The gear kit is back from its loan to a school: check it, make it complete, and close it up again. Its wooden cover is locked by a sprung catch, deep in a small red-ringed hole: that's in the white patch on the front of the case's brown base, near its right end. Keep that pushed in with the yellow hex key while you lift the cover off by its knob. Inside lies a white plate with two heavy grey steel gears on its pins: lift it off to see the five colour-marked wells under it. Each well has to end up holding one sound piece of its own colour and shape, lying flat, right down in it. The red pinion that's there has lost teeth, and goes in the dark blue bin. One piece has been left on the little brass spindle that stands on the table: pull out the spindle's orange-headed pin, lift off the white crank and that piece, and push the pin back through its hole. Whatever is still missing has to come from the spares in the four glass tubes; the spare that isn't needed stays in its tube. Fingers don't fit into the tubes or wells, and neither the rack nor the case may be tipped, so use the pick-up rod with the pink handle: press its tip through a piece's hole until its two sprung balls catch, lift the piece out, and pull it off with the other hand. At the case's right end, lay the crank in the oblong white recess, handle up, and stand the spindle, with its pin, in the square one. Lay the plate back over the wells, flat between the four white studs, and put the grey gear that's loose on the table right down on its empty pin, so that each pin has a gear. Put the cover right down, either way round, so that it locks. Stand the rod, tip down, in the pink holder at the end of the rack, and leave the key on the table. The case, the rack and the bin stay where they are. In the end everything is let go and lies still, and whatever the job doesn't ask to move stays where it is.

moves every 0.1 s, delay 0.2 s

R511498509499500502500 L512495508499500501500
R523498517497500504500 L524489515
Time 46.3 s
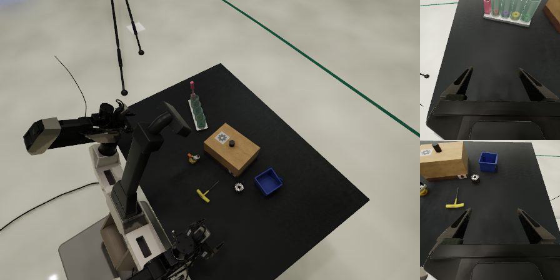C557 R504729297567547557563504422101 L408733433568553551557506418101

R528502520494501507500 L529490519497500503500
R519507514494501507500 L520496513497500504500
R522505512494502506500 L523494512497501503500
R525502516495501506500 L527490517498500503500
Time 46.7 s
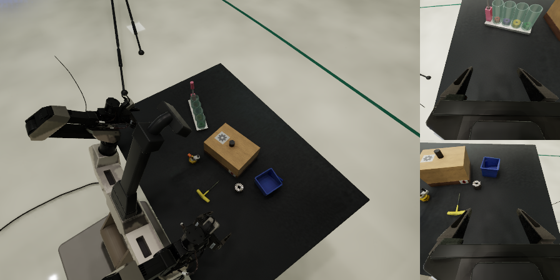C557 R512726304565550557564504423101 L415729438567553551557507418101

R529500522495501507500 L532488521497500503500
R517504517497499506500 L522494515498499502500
R512508519496499506500 L521494516499498503500
R512511522494501507500 L530492511497502502500
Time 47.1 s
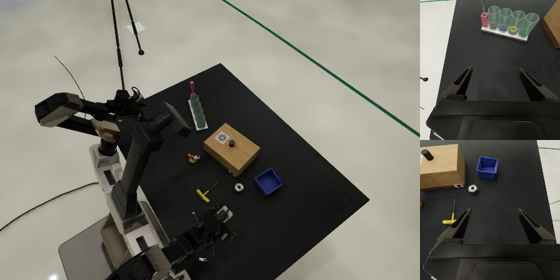C557 R521725310563556554564503423101 L425726444566557549557506418101

R509511534496498509500 L537489515497502502500
R506511519496499506500 L523496509497501502500
R491516515496499504460 L524500499498502501460
R480520516496499503460 L530500490498504500460
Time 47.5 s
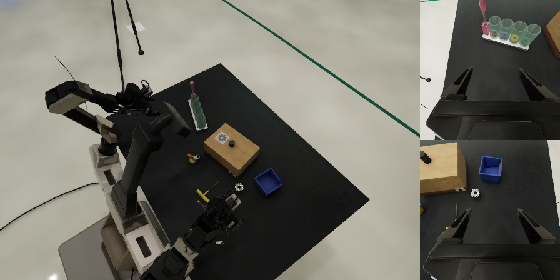C557 R526726319559562552563505423101 L435722449564559548556507417101

R470525524497495504460 L542499483497509498466
R479520514496497503469 L530500489498506498485
R479520514496497503482 L527503486498505499495
R478520516496499502494 L530503483499506500500
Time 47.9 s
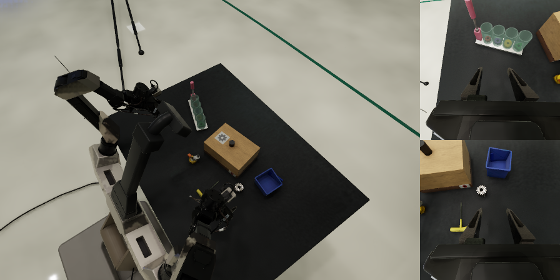C557 R520732326557565550564504423049 L445722446566560545552506415056

R472525520495496503500 L537503477499509499500
R480520512495497502500 L526503484499505500500
R481519512496498502500 L526504484499505500500
R478519516496498502500 L531503482499506499500
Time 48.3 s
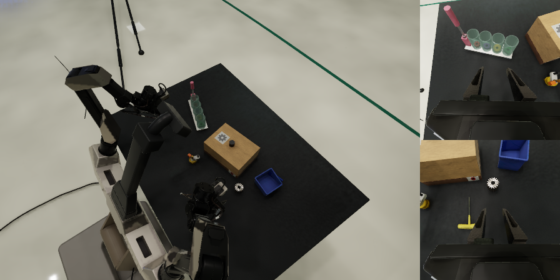C557 R512738333554568550565504424037 L455723441569560540546506412053

R473523520495497502500 L536504478499507499500
R481517513496498501500 L525504484499505500500
R481518513496498501500 L525503484499505500500
R479519516496499501500 L530502482499506499500
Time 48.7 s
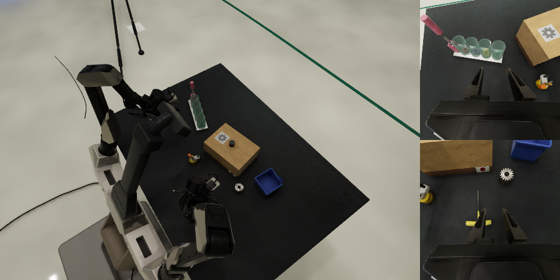C557 R504744339551571548567503425037 L466724435572560535540505409053

R474523520495497501500 L535503479499507499500
R481517513496498501500 L524504485499505500500
R491510504 L525504484499505499500
R499504499 L530503481499506499500
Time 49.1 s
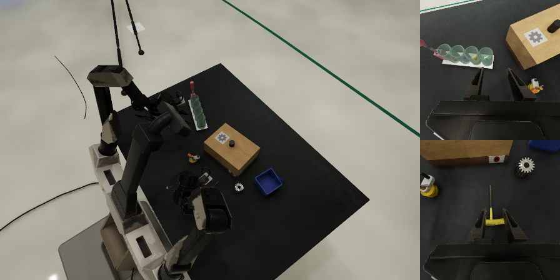C557 R497750346549573547568502427037 L476724429575559530534504406053

R500502498 L536503477499507499500
R501502498 L525504483499505500500
R501501498 L524505483499505500500
R500501498 L529505480499506500500
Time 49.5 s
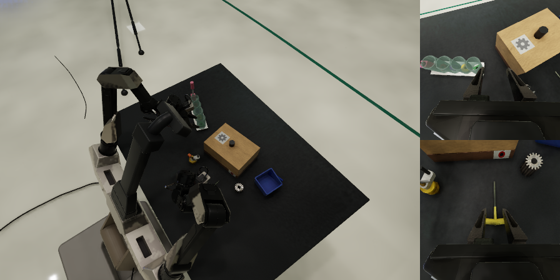C557 R495751347548574547568502427037 L486724423578558524528503404053

R500501498 L535505477499507499500
L523506484500505500500
L523505484500504500500
L529504481499506500500
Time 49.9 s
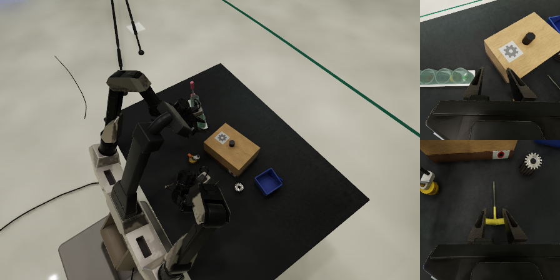C557 R495751347548574547568502427037 L496726416579558518521502402053

L535503477499507499500
L523505484499504500500
L523505483499505500500
L529504480499506500500
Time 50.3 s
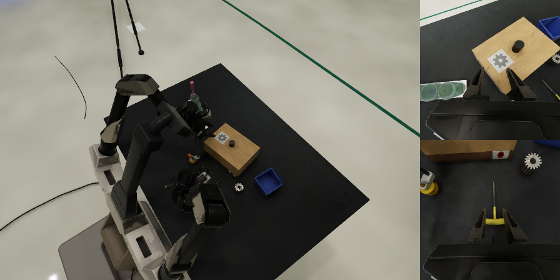C557 R496751347549574547568502426037 L506726411581557513515502401053

L533503479499506499500
L524506483500505500500
L519506486500504500500
L518503486499504500500
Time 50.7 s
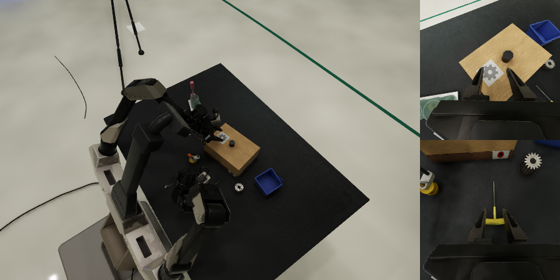C557 R495751347549574547568502426037 L516727405582557507508501400053

L517502487499503499500
L515502489499503499500
L512503490
L510502492
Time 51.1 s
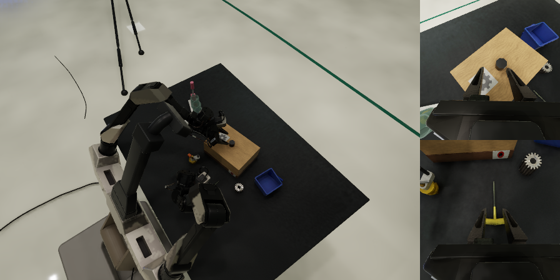C557 R495751347549574547568502426037 L523728401582557504504501400053

L508502493500502500500
L508502493
L508501493500502500500
L508501493
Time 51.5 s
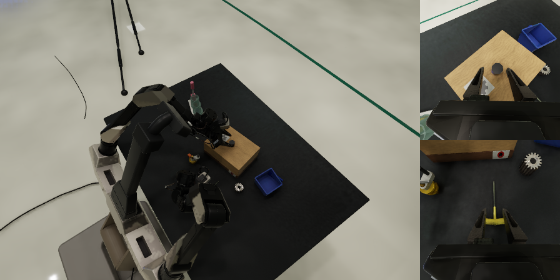C557 R495751347549574547568502426037 L526728399582557502502501400053

L505501494
L503501495
L501501496
L501500497
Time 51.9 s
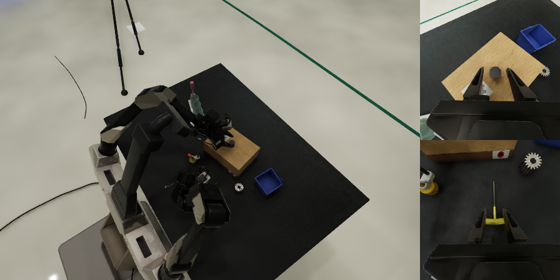C557 R495751347549574547568502426037 L528729397582557502501501400053

L501500498
L501500498
L501500498
hold
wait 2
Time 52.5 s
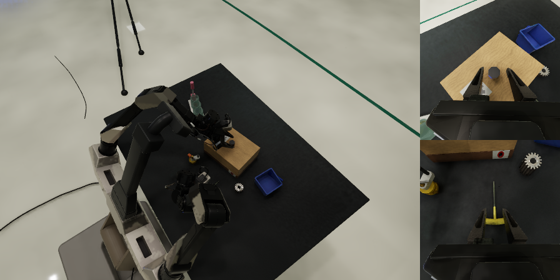C557 R495751347549574547568502426037 L528729397582557501501501400053

hold
R501507497498498501500 L501505502
R501513495496497503500 L501509503499498500500
R502515495495498503500 L500511504
R501512496496498502500 L500512504500498501500
R501507498497499501500 L500508505
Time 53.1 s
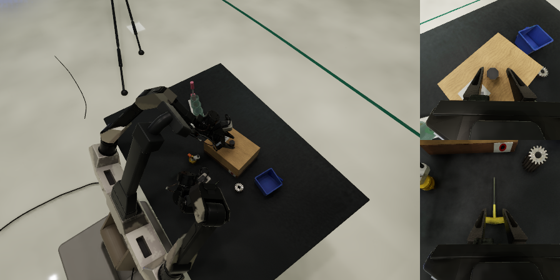C557 R495754346545577546570502428037 L529730396583556500500500400053

R501505499 L500507504
R501506501 L499508504
R500508501 L499510504
R500509500 L499511503
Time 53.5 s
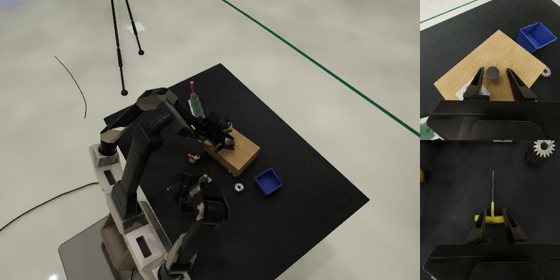C557 R495757344544579543571500429037 L529732396583556501501500400053

R500509500 L500510503
R501506500 L499507503
R501503500500500501463 L499504504500499500460
R500501500500500501463 L500502503500499500460
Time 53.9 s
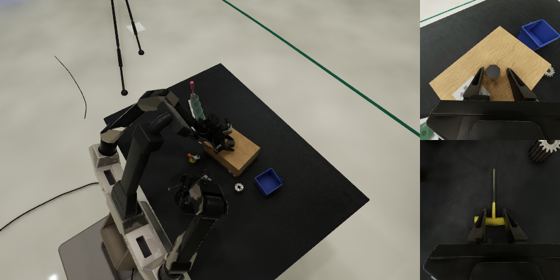C557 R495760345544579544570500429037 L529735396583556501501500400053

R499501500500499501478 L500502504500499500462
R499501500500499500495 L499502502500500500475
R499501500500499500495 L499502501500500500475
R500501500500500500495 L499502500500500501475
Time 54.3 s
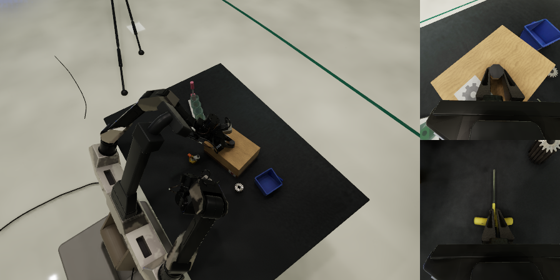C557 R496760345544578544570501429007 L529735397583556502502501400026

hold
hold
hold
hold
hold
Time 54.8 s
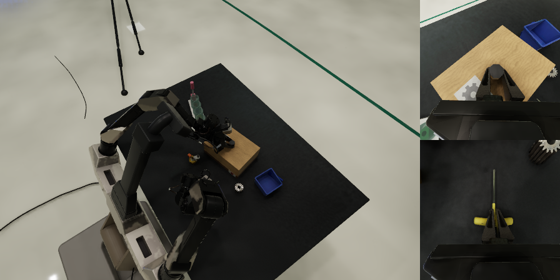C557 R496760345544578544570501429007 L529735397583556502502501400026

hold
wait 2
R500496500
R500492501501500501495
R512487506
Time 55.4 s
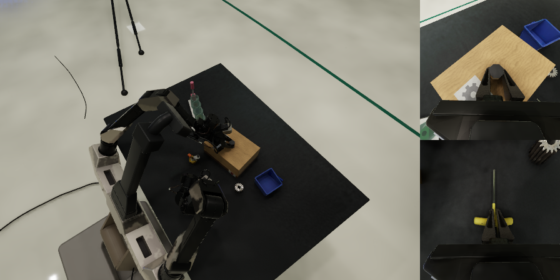C557 R496760345544578544570501429007 L529735397583556502502501400026

R523485510501499500495
R526484511
R522489511504501498495
R519495510503500498495
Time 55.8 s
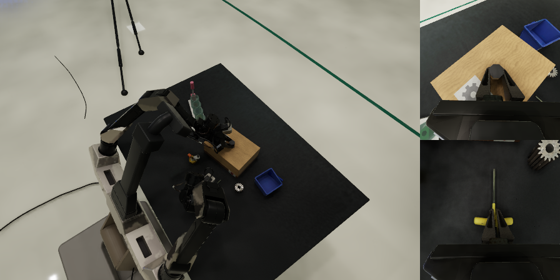C557 R499758346541580543573500431007 L529735397583556502502501400026

R517497508
R514497508
R512497507
R510497506
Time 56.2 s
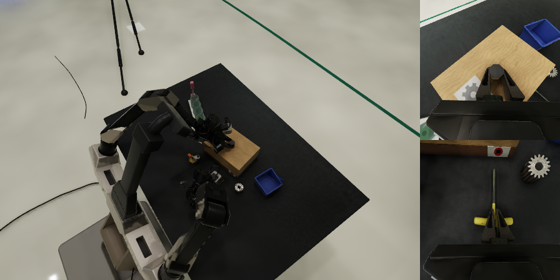C557 R506758348541580544574500432007 L529735397583556502502501400026

R509496506
R509496508
R509496508502500499495
R507496507
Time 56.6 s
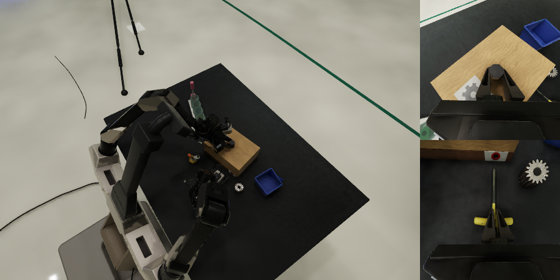C557 R508759350541580544573500432007 L529735397583556502502501400026

R505495504
R503494504
R503494503
R503494503
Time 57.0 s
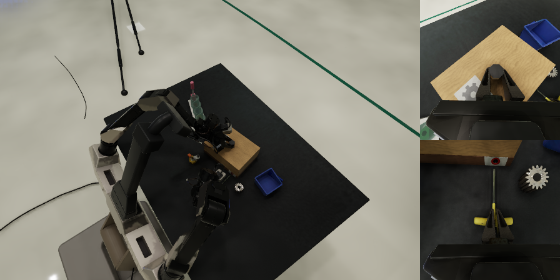C557 R510759351541579545574500432007 L529735397583556502502501400026

R502495503
R503495503
R502496502
R501497502
R501498501
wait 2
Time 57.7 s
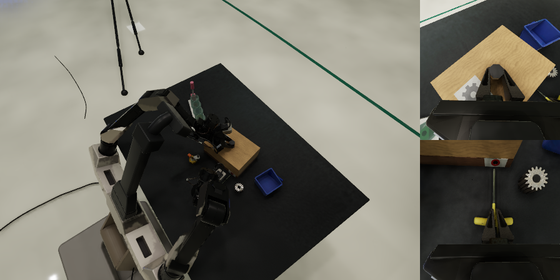C557 R510759351541579545574500432007 L529735397583556502502501400026

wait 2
R502499501500501501495
R504499503500502501495
R505499505
R505501505500500500495
R503502503
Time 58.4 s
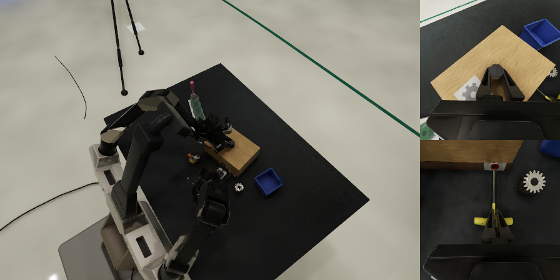C557 R511758353542579545573501431007 L529735397583556502502501400026

R503501503
R504501505
R504500505
R502501503
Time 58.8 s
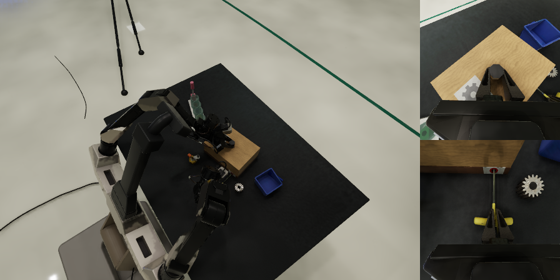C557 R513757354542579545573501431007 L529735397583556502502501400026

hold
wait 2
R505501506
R509501510
R507501507
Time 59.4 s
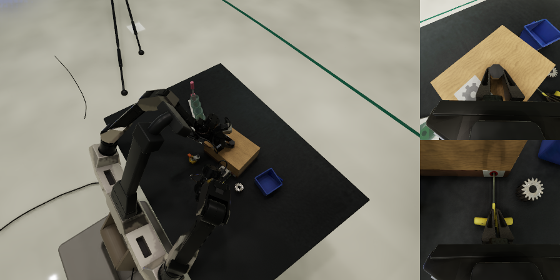C557 R514757355542579545573501431007 L529735397583556502502501400026

R506501507
R507502507
R507502507
R505501505
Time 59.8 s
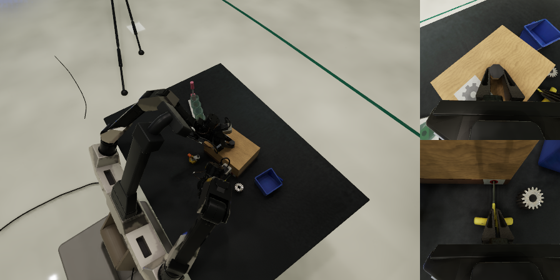C557 R517757358542579545573501431007 L529735397583556502502501400026

R504501505
R504501505
R503501503
R503501503
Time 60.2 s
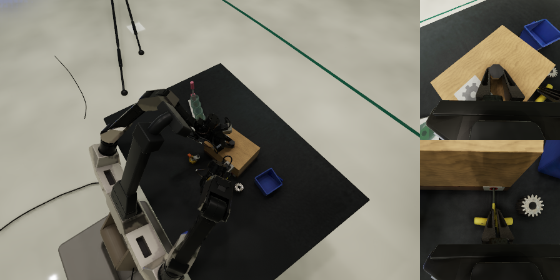C557 R519757360542578545572501431007 L529735397583556502502501400026

R504501504
R503501503
R501501502
hold
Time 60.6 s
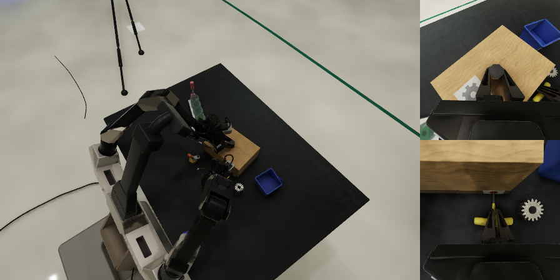C557 R521758362542579545573501431007 L529735397583556502502501400026

hold
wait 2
L504494499
L507489498499500500490
L506476499
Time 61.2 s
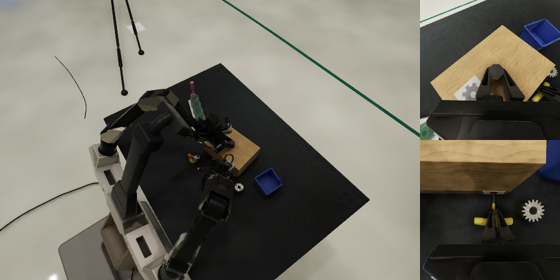C557 R521758362542579545573501431007 L529735397582557502502500400026

L505464501499499497490
L505454500499499495490
L505448501499500494490
R493498492 L505443501498500493490
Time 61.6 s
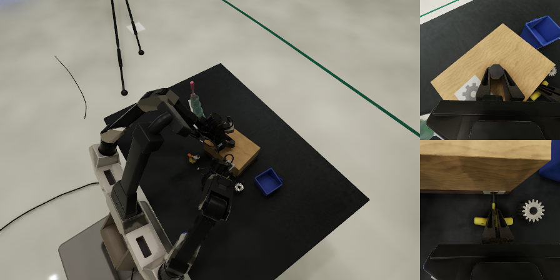C557 R521758362542579545573501431007 L529733397579561503502502400026

R486497485501501500495 L505442502498499493490
R480499478 L505457504498498493490
R479499478 L505471503498498494490
R481500480 L491480511499495495490
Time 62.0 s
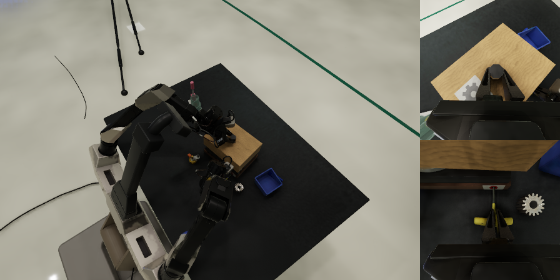C557 R518758359543578545572501431007 L529721396579561502501502400026

R484500483 L479480519498490495490
R486500484 L470478525498488495490
R490501488 L481474519498492493490
R494504493 L482473519498492493490
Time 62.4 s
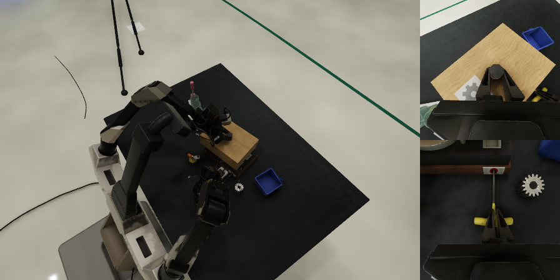C557 R512757353543578545572501430007 L523721400579561508509502400026

R497506496 L477476522498489494490
R497508495498499500495 L471477524499488495490
R497508495497498500495 L481478517499492494490
R497506495497498500495 L481477518498492494490
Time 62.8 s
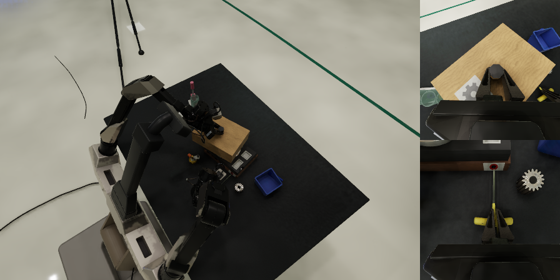C557 R511758352543577546572502430007 L513719407578561518520503402026

R498503496 L476479522498490494490
R498503496 L471478525499488494490
R498503496 L481479518499491494490
R498502496 L481479518498492494490
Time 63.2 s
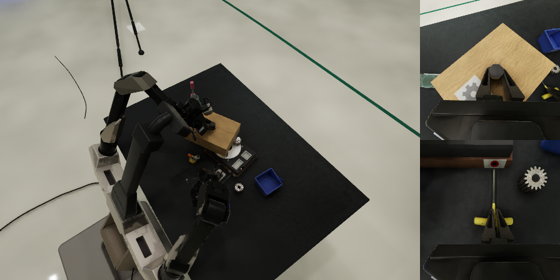C557 R510759352543578546572501431007 L503717414575560527531504405026

R498502497 L476481521498490494490
L471481526499488495490
L480482521499490494490
L480482520499491494490
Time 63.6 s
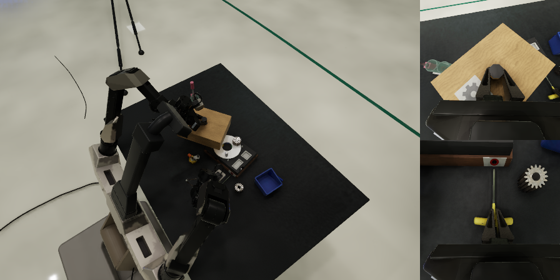C557 R510759351543578546572501431007 L494716420572560536542504409026

L475484522499489495490
L470483526499488495490
L479484520499491495490
L478484520499491495490
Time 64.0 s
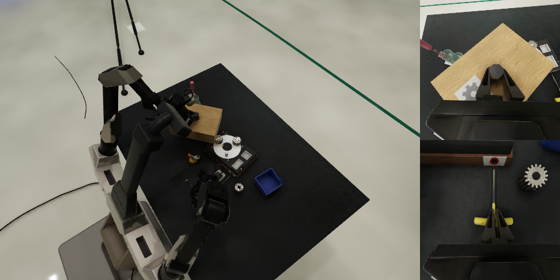C557 R510759351542578545573501431007 L484714427568559544552504415026

L474485522499489495490
L469484526499487496490
L479485520499491495490
L479485520500491495490
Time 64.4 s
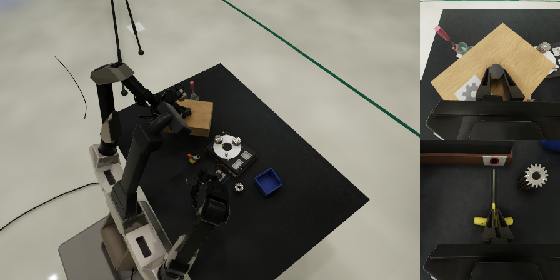C557 R510759351542578545573500431007 L474713433562559552562504421026

L473487522499489495490
L468486525499487495490
L478486520500491495490
L479492519500491495490
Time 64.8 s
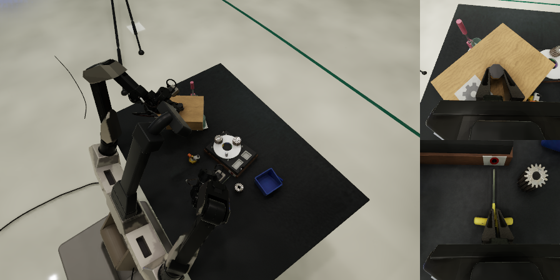C557 R510759351542578545573500431007 L464712440556559559570504429026

L474498521499488495490
L469500524500486496490
L479496517500491496490
L482501516500491495490
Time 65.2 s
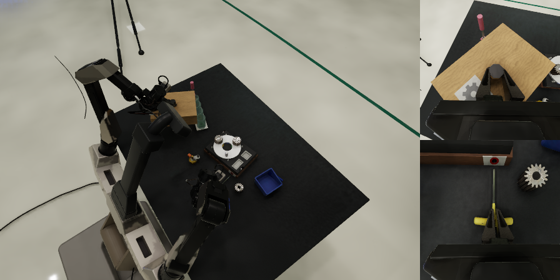C557 R510759351542578545573500431007 L454713447548558565579503439026

L479509518500488495490
L474515521501486496490
L484507514501491496490
L487509513501491496490
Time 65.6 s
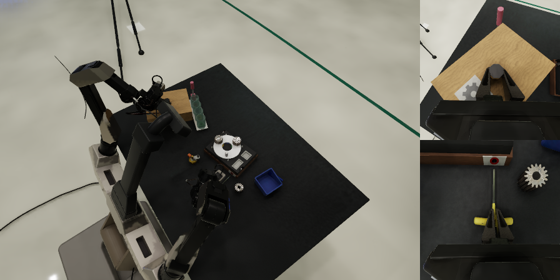C557 R510759351542578545573500431007 L445718453540559571586503449026

L486515514501489495490
L481522516502488497490
L487516511501492498490
L488514511501492498490
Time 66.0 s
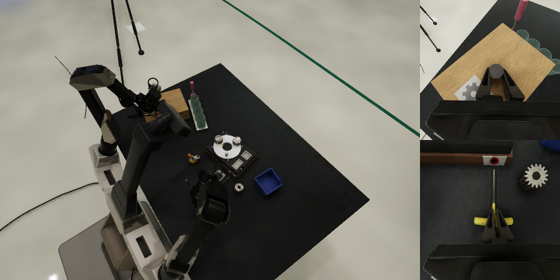C557 R510759351542578545573500431007 L439726457532558575592502460026

L490512512501492496490
L489512512502492497490
L491510510502493497490
L494507508501494497490
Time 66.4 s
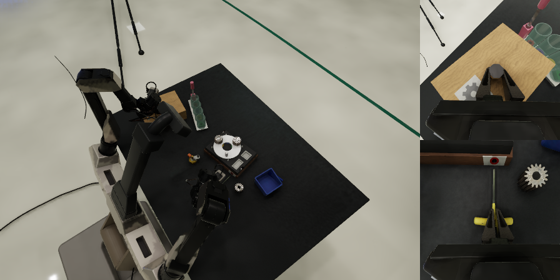C557 R510759351542578545573500431007 L433734460524558578595502469026

L496504507501495497490
L499499506502497496490
L501499504502499496490
L502500504502499497490
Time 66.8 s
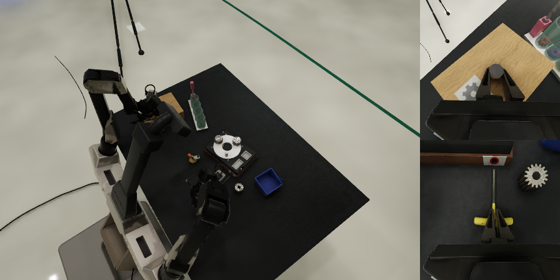C557 R510759351542578545573500431007 L429739462518559579597504475026

L503499503502499498490
L503500503
L503502502
L502503502
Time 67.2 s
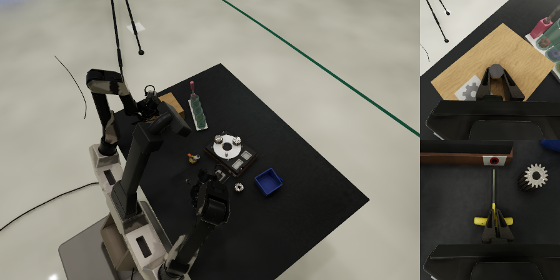C557 R510759351542578545573500431007 L430740463519557580597502476026

L501502501
hold
hold
hold
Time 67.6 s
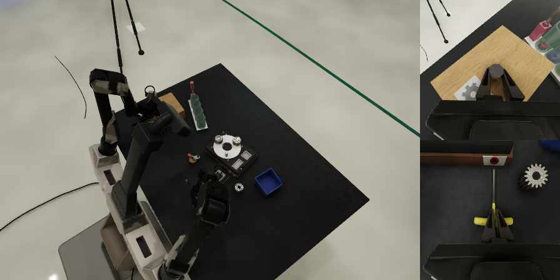C557 R510759351542578545573500431007 L430741464519556581597500477026

R500500500500500500521 L500500500500501500525
R500500500500500500521 L500500500500501500525
R500500500500500500514 L500499501500500499520
L502498501
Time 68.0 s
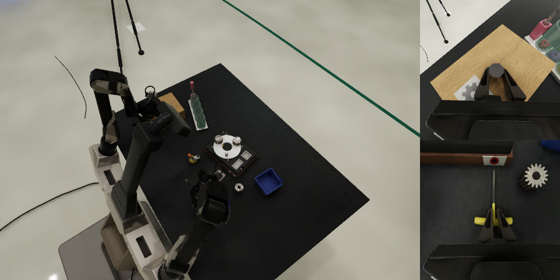C557 R510759351542578545573500431018 L430741463519556581597501476038

L502498501
L502498501
L501498500
L501498500
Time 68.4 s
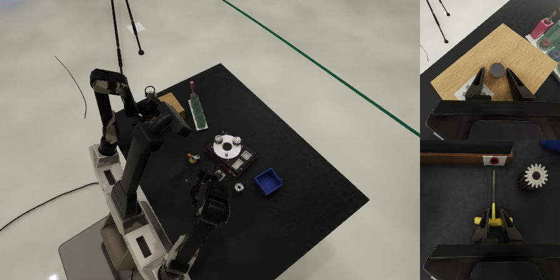C557 R510759351542578545573500431026 L430742463519556580597501476049

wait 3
R500488501501501500500 L501484500
R500477502 L501467500500500499500
R507473511507494498529 L512459497500508498509
R513476518511487497529 L521460492499516499509
R511487510507493498516 L515476494499511499500
